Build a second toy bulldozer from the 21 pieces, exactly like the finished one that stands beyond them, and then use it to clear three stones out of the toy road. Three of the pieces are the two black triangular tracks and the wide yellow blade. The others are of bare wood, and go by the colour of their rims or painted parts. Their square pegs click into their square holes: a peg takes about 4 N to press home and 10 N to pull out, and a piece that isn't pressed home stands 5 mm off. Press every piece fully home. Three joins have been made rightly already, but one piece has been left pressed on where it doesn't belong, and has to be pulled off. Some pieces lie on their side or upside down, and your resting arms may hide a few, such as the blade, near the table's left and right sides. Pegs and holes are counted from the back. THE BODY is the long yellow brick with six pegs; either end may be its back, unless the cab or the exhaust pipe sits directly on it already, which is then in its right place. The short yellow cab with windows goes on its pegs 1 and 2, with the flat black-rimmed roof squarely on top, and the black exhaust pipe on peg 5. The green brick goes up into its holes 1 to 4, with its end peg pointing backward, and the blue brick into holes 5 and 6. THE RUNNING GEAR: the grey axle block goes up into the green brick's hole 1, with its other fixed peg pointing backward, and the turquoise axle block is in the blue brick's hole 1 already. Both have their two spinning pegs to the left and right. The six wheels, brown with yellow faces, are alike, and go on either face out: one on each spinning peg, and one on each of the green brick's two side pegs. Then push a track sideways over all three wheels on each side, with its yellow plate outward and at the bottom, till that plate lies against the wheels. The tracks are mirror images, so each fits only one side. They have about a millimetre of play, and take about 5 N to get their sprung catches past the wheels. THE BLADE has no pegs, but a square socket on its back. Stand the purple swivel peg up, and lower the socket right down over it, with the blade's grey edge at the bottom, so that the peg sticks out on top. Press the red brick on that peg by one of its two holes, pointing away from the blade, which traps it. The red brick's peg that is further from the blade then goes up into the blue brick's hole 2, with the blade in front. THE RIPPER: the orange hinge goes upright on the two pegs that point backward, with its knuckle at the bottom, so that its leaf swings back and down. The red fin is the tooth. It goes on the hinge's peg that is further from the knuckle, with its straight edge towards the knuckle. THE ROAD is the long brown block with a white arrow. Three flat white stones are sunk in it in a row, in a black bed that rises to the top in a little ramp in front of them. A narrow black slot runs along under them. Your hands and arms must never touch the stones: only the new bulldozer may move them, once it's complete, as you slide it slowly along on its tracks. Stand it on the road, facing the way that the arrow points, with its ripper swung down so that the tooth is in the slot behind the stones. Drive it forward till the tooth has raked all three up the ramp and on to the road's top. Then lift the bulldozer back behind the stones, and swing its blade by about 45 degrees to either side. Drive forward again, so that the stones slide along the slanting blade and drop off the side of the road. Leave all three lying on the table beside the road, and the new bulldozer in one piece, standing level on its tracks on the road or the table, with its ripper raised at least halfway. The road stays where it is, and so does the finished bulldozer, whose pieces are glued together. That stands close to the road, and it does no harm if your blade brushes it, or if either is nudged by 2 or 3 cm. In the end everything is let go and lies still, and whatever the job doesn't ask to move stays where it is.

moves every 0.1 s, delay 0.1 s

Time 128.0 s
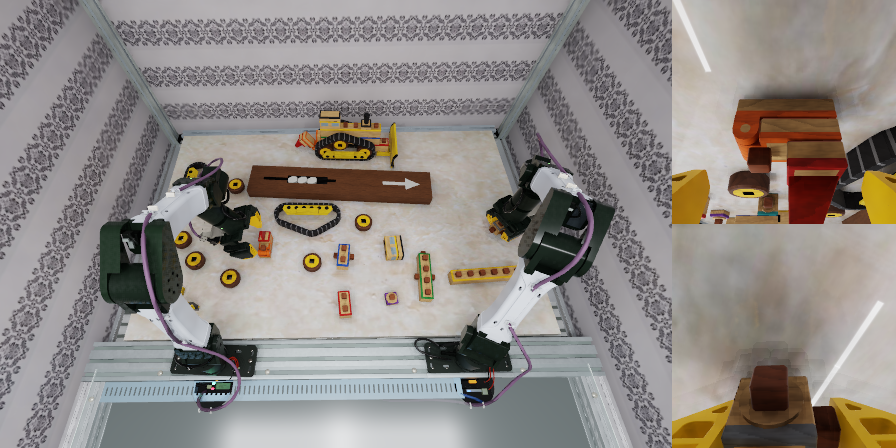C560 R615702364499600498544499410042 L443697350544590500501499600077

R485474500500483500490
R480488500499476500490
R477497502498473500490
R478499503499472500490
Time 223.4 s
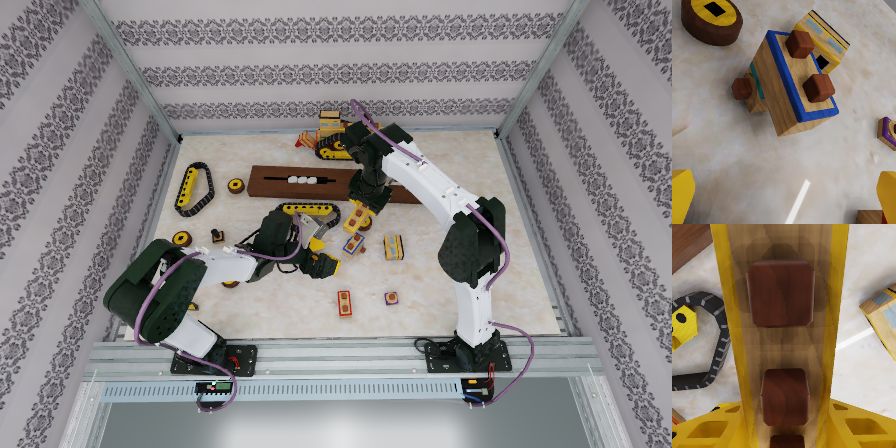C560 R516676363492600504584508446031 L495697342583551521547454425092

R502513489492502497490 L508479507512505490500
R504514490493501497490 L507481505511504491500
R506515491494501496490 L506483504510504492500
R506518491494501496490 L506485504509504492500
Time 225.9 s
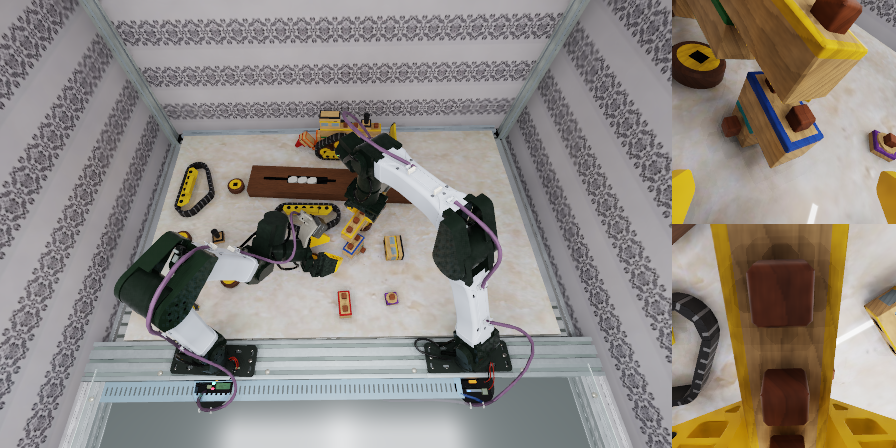C560 R515682362495600501584505446031 L497694343589540521538459417092

R505502494497500498490 L500495502
R505502494497500498490 L500494502
R504502494497500498490 L500495502
R504502494497500498490 L501495502
R504502494497500498490 L501495502
R504502494497500498490 L501495502
R504502494497500498490 L501495502
R504502494497500498490 L501495502
R504502494497500498490 L501495501
R504502495497500498490 L501495501
R503501496 L500496501
R502501498 L500496501
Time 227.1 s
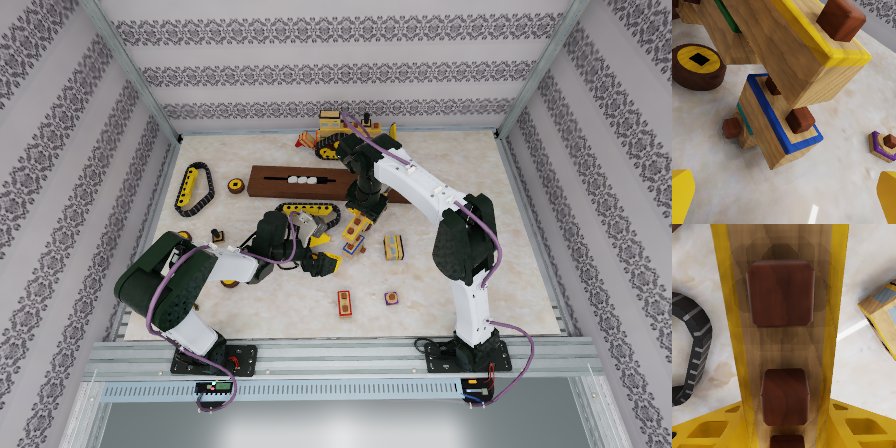C560 R516683361497600499584502446031 L497693344589539522538459417092

L500496501
L500496501
L500496501
L500496501
L501496501
L501496501
L501496501
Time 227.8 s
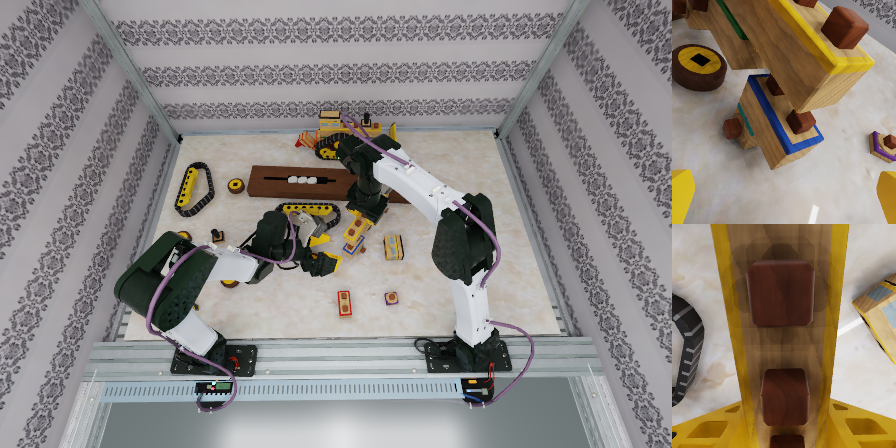C560 R517683361498600497584500446031 L497693344589539522538459417092

R499498501 L501496501
R499498501 L501496501
R499498501 L501496501
R499498501 L501496501
R499498501 L501497501
R499498501 L501498500
R499498501
R499498501
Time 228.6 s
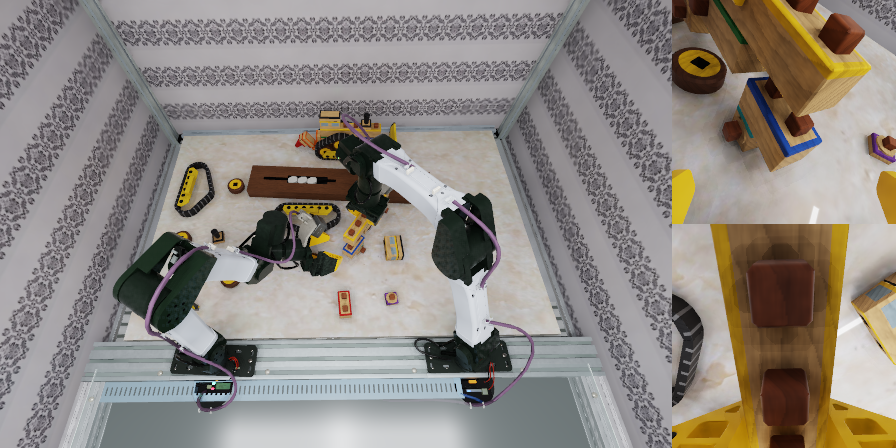C560 R517683361498600497584500446031 L497693344589539522538460417092

R499498501
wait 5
R501502498500501500490
R501505496500502499490
R501505496
R502507494500503499490
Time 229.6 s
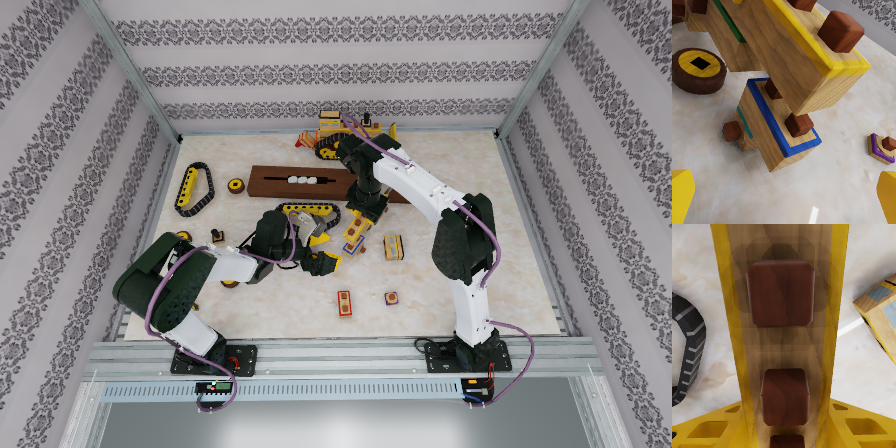C560 R516683361498600497584500446031 L497692344589539522538459417092

R503509493501504498490
R503508494501504499490
R501502498503503500490
R499497502504502502490
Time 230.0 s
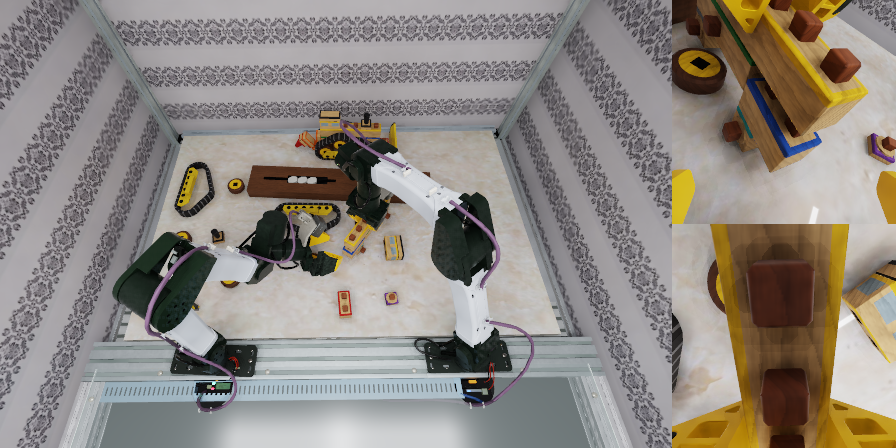C560 R517687358501600494583496444031 L497692344589539522538459417092

R499495503505502502490
R500495502504502502490
R500495501504502501490
R500495501504502501490
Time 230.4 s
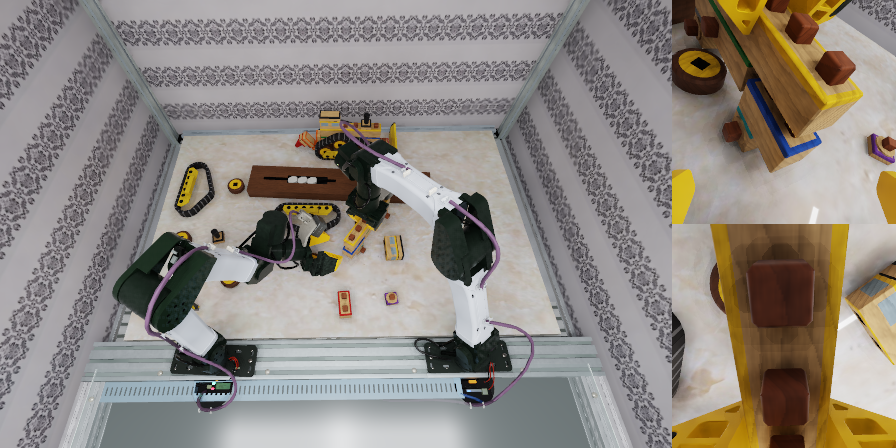C560 R517687359500600495583497444031 L497692344590539522538459417092

R500495501504502501490
R500495501504501501490
R500495500503501502490
R500495500503501502490
R500495500503501502490
R500495500503501502490
R500495500503501502490
R500495501503501502490
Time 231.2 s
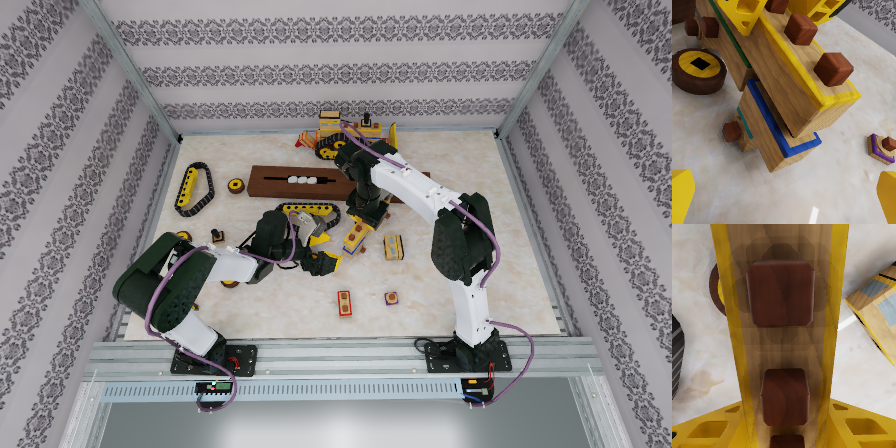C560 R517687359500600495583497444031 L497692344590539522538459417092

R500495501503501501490
R499495501
R499495501
R500495501
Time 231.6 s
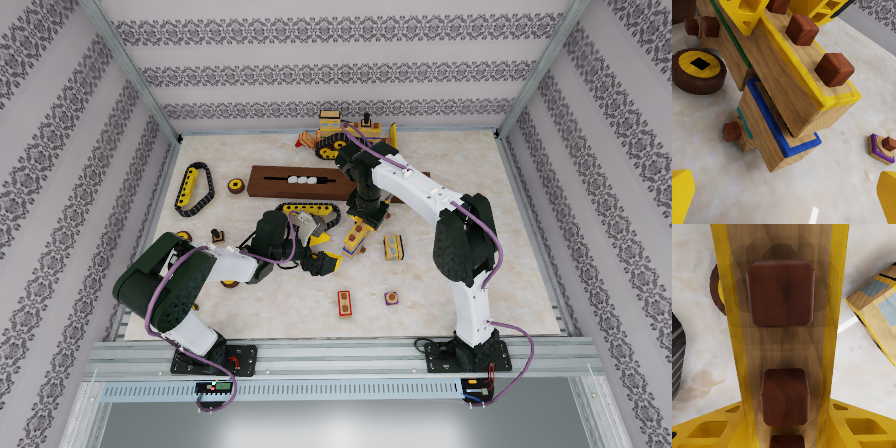C560 R517687358500600496582498443031 L497692344590539522538459417092

R500495501
R500495501
R500495501
R500495501
R500495500
R500497500
hold
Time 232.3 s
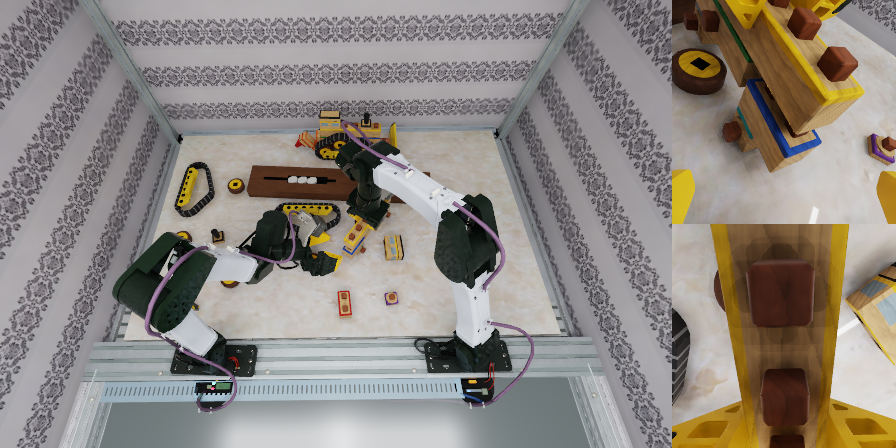C560 R517686359499600498582499443031 L497692344590539522538460417092

hold
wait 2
R499502498
R498502496
R498502497
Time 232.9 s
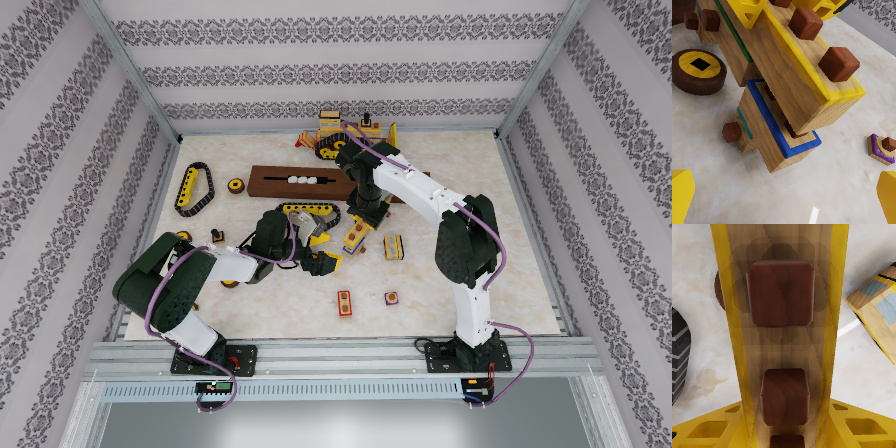C560 R517686358500600498582499443031 L497692344590539522538460417092

R498499499
R499498501
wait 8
R500501501
R499502501
R499503501
R500505500
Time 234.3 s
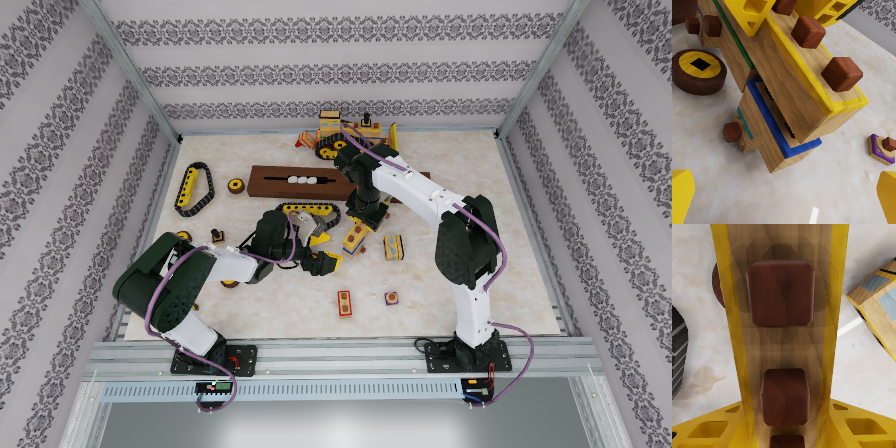C560 R517686358499600498582499443031 L497692344589539522538460417092

R500505500
R500505499
R501503499
R501503499
